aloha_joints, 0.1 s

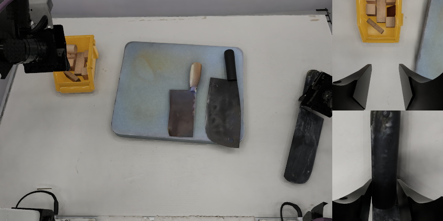R joints -20 101 42 12 -6 14, 375 -406 21, 67 -10 -74, -37 -91 -21, 39. L joints -2 87 76 -40 -3 -1, 386 302 205, 62 4 -78, 6 -100 0, 49. Camera 1 8 736, 43 3 -90, 1 -100 -3
[-0.041, 1.512, 1.335, -0.689, -0.056, -0.010, 0.53, -0.347, 1.764, 0.731, 0.203, -0.112, 0.249, 0.42]

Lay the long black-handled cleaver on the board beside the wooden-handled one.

[-0.041, 1.512, 1.335, -0.689, -0.056, -0.010, 0.53, -0.335, 1.648, 0.849, -0.032, -0.127, 0.238, 0.00]
